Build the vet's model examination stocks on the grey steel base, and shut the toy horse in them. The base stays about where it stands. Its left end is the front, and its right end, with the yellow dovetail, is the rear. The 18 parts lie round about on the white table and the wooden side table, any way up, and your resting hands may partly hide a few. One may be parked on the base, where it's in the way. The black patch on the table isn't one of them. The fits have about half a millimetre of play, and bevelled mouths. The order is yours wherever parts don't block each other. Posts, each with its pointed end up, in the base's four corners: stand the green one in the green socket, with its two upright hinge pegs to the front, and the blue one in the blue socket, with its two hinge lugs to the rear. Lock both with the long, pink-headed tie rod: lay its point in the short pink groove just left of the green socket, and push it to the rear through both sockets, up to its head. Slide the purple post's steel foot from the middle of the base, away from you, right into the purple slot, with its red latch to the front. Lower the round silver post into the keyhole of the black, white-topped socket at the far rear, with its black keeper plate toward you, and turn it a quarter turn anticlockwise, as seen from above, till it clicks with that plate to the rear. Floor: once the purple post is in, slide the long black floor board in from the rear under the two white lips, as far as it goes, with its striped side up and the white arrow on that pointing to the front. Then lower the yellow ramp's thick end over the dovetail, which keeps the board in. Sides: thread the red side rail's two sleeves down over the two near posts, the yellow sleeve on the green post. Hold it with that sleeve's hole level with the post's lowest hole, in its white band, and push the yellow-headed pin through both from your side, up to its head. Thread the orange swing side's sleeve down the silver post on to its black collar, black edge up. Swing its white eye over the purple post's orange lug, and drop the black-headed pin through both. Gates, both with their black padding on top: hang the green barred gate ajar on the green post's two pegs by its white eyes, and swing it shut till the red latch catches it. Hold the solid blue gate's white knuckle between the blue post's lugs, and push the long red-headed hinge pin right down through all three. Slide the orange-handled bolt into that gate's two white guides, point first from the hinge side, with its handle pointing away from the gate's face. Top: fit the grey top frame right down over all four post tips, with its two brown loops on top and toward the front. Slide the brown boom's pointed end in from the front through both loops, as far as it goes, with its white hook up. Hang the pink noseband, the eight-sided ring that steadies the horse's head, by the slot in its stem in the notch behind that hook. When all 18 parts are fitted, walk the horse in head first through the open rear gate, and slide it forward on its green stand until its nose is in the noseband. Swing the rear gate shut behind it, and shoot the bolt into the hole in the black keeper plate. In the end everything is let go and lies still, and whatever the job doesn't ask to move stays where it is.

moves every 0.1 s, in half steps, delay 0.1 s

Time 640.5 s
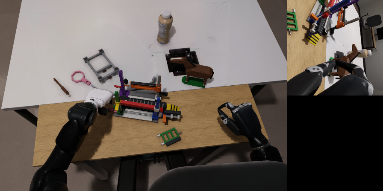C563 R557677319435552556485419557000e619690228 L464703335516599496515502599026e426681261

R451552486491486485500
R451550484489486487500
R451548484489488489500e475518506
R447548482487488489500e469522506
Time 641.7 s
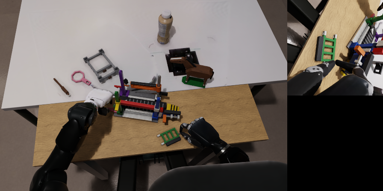C563 R530704306441578521451445568000e606698234 L464703335516599496515502599026e426681261

R479522492496492494500
R483526493497492492500
R483524493497492492500e484508505
R487520493497494492500e482508501
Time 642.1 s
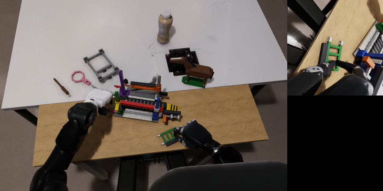C563 R527708305444581517446449566000e604699235 L464703335516599496515502599026e426681261

R488516495498496496500
R490512497498496496500
R492514495
R492512495498496496500
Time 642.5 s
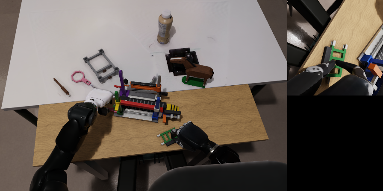C563 R525711304446583514442451566000e602700235 L464703335516599496515502599026e426681261

R492514495498496496500
R494510498
R496506500
hold
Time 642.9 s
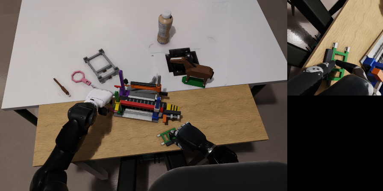C563 R525712303447584513441452565000e602700236 L464703335516599496515502599026e426681261

hold
hold
R500508500
R500512500
R500514500
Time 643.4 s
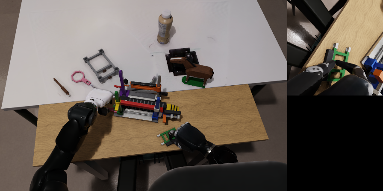C563 R525714304448584513440453565000e602700236 L464703335516599496515502599026e426681261

R500510498
R500510498
R500510498
R500512498
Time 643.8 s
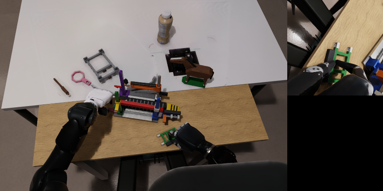C563 R524715304447584513440452565000e602700235 L464703335516599496515502599026e426681261

R500514498
R500516496
R502518496
R500500500500500500500
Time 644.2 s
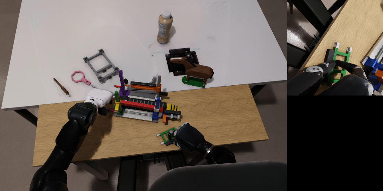C563 R524715304446583515441450564000e601700235 L464703335516599496515502599026e426681261

hold
hold
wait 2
R500504500
hold
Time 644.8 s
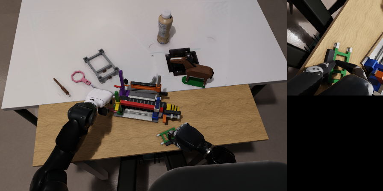C563 R524715304446583514441451564000e602700235 L464703335516599496515502599026e426681261

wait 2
R504508500
R506508500
R517506507
R529506510
R541508515
R549510520
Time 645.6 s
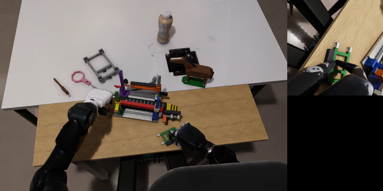C563 R526715305444582513441450563000e604699236 L464703335516599496515502599026e426681261

R553510520
R553510520
R551508520
R545510518
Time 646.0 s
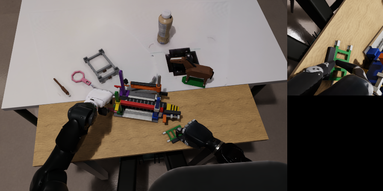C563 R533715308444582514441449563000e608697236 L464703335516599496515502599026e426681261

R539510515
R527510510
R525510510e526482506
R525510508e527480508
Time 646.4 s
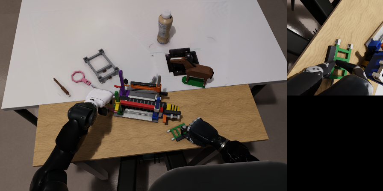C563 R537715309444582514441449563000e612694237 L464703335516599496515502599026e426681261

R529510510
R529510510
R527512508
R523510508
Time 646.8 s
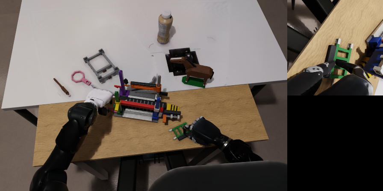C563 R540715310444582514441449563000e615692238 L464703335516599496515502599026e426681261

R520510506
R516510505e514488503
R514510503e512490503
R512510503
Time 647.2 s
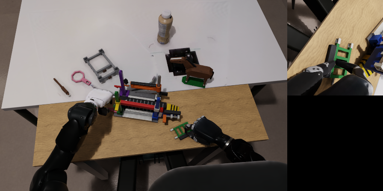C563 R541715311444582514441449563000e616691238 L464703335516599496515502599026e426681261

R500500500500500500500
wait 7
R500476500
R500450500
R500454502
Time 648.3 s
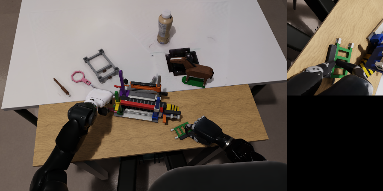C563 R541712310446583512441452565000e617690239 L464703335516599496515502599026e426681261

R496468506506498502500
R496484502
R496486502
R496486502
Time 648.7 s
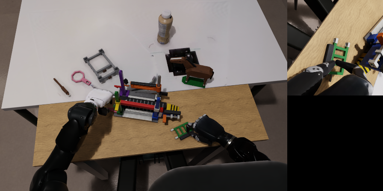C563 R542711310446583513440452564000e618690240 L464703335516599496515502599026e426681261

R496486502
R496488502
R498494500
R498496500
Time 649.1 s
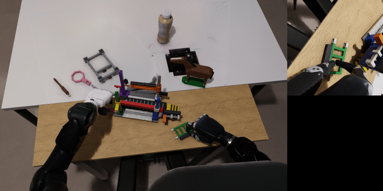C563 R541710311446583513441451564000e618689241 L464703335516599496515502599026e426681261

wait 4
R512480503492506493540
R523460508483514487540
R521462508479516484540
R510476503477516486540
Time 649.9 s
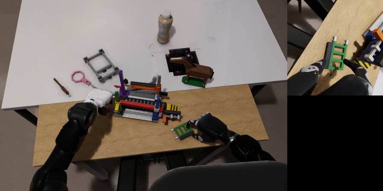C563 R545705311454589506444465575051e617688244 L464703335516599496515502599026e426681261

R504492496473514490537e470514526
R501498492470512494520e462522521
R496504500470514502500
R498508506468512503495
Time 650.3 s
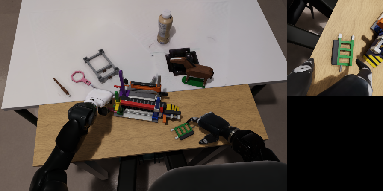C563 R547706309458591492448483584078e614689249 L464703335516599496515502599026e426681261

R495512516474508502494
R490510523486506501500e460516525
R486510521490504501500e459518517
R483510513490502503500
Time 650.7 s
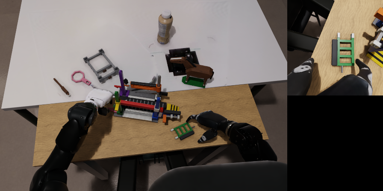C563 R546708311457588481452495588077e610690253 L464703335516599496515502599026e426681261

R487508513492502501500
R489508513492502499500
R489508513492502499500
R491508511492502501500
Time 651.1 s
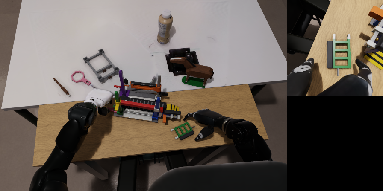C563 R544710314456587477453500588077e606691256 L464703335516599496515502599026e426681261

R493506508e483506507
R496504502e488506501
hold
hold
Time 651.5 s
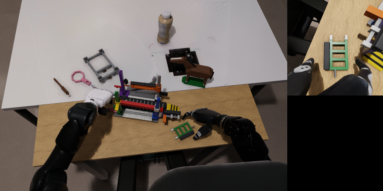C563 R543710314455586475454501589077e604691257 L464703335516599496515502599026e426681261

hold
hold
hold
hold
hold
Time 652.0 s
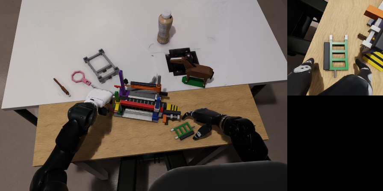C563 R543710314456586475454501589077e604692257 L464703335516599496515502599026e426681261

hold
R498506498
R494510498
R490512495
R490514495
R492512495
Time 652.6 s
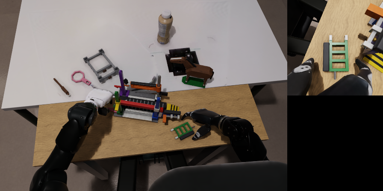C563 R542712314456586475454502589077e603693256 L464703335516599496515502599026e426681261

R492512495
R490512495e481514490
R490514495e479516488
R487514493
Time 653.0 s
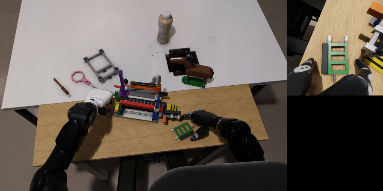C563 R541714314456587476454501589077e601694255 L464703335516599496515502599026e426681261

R490510493
R496506498
hold
hold
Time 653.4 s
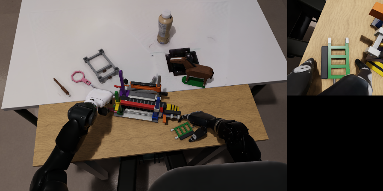C563 R540715313456586475454502589077e600695254 L464703335516599496515502599026e426681261

hold
R498502498
R498504498
R498506500
R500506500
R500506500
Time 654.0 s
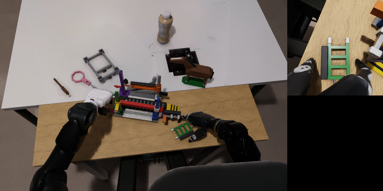C563 R540716313456586475454502589077e599696254 L464703335516599496515502599026e426681261

R500506500e489508493
R500506500e487508493
R498506498
R498506496
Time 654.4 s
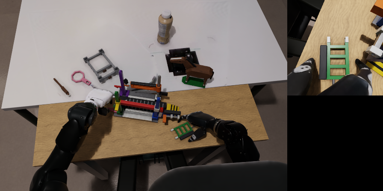C563 R539717313455586476454501589077e598696253 L464703335516599496515502599027e426681261

R500500500
hold
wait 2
R500500496500500500460
R500498496500500498460
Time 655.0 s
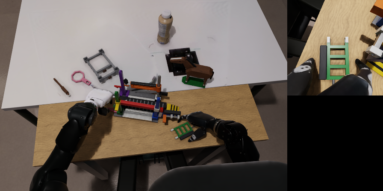C563 R540717313456586476454501589054e598697253 L464703335516599496515502599027e426681261

R500498498500500500460
R500500498500500500460
R500488500500500500460
R498478498
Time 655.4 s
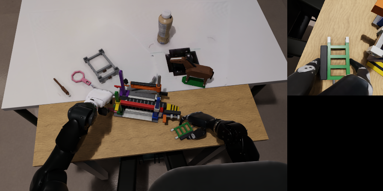C563 R540717313456586475454502589054e598697253 L464703335516599496515502599027e426681261

R500482500
R500488504
R500494504
R500494504
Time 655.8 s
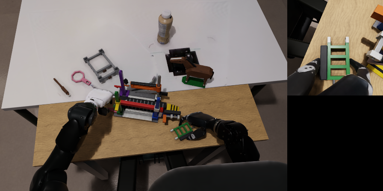C563 R539715312456586475454502589054e598696254 L464703335516599496515502599027e426681261

R502496502
R502496502
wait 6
R508502499500488500490
R516506497498478500490
R526508504498474498490
R528504506500474498490
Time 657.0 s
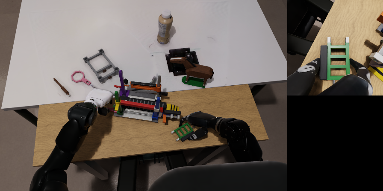C563 R541715311459586468442502581054e602693256 L464703335516599496515502599027e426681261

R527502508500474498490e552454532
R525502508500476498490e555448534
R527504510500486494490
R523500508502486496490
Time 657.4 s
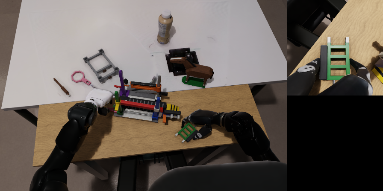C563 R546715312465586462429503571054e609686261 L464703335516599496515502599027e426681261

R516500503500480498490
R512502503500484498490e528460526
R514502505500484498490e532454529
R524502504500478496490
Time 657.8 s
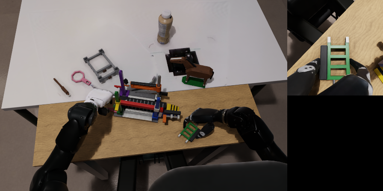C563 R547716311470585458422503562054e612682265 L464703335516599496515502599027e426681261

R519500508500484498490
R508500507500494500490
Re509486509
Re510486505
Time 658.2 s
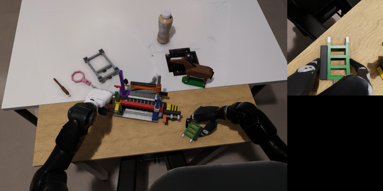C563 R549716312473585456417503556054e614678268 L464703335516599496515502599027e426681261

hold
hold
hold
R498504500
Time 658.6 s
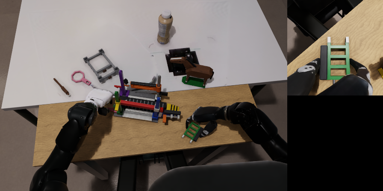C563 R549716312473586456417503556054e615677268 L464703335516599496515502599027e426681261

R498506500
R498506500
R498506500e510486505
R498508498e511484507
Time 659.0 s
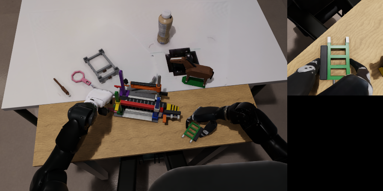C563 R548717312472585456417502556054e615676269 L464703335516599496515502599027e426681261

R504510500
R500500500500500500490
hold
hold
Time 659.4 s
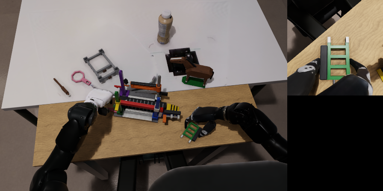C563 R548717312472585456417502556054e616675269 L464703335516599496515502599027e426681261

hold
R502502498500500500525
R500502498500500500525
R500502500500500500520
R500500500500500500505
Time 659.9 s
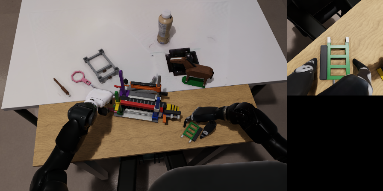C563 R549717313472585456417502556069e616675269 L464703335516599496515502599027e426681261

hold
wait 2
R500480500
R500458500
R500466502
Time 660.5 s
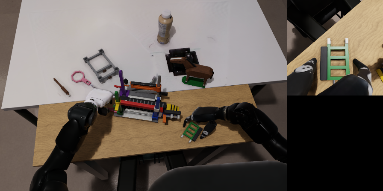C563 R548713312472585455418502557069e617674269 L464703335516599496515502599027e426681261

R502482506
R502496502
hold
hold
hold
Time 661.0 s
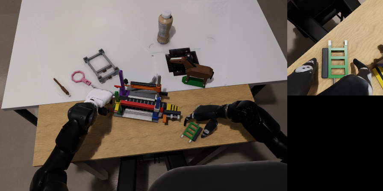C563 R548712312472585456418502557069e617673270 L464703335516599496515502599027e426681261

hold
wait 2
R500484494509496491511
R501470490516494481511
R501466492522492478506
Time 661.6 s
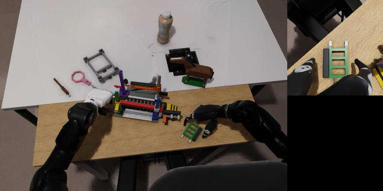C563 R549709311478589459417505556077e618671271 L464703335516599496515502599027e426681261

R502470494524492478500e517462515
R500480496526494480500e517464513
R504486500530496480500
R500496502529498484495
